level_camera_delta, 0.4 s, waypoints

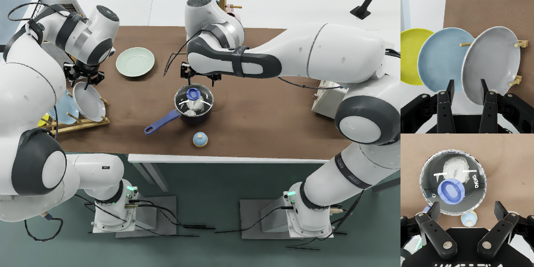R -6 731 573, 1 100 -1, 99 -1 -11, 88. L -480 717 563, -60 79 -16, 77 62 17, 43. Camera 930, -1 90 44, 100 1 0

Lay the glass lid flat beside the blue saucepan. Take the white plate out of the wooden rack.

R468536504502501500500 L495498497502500502501
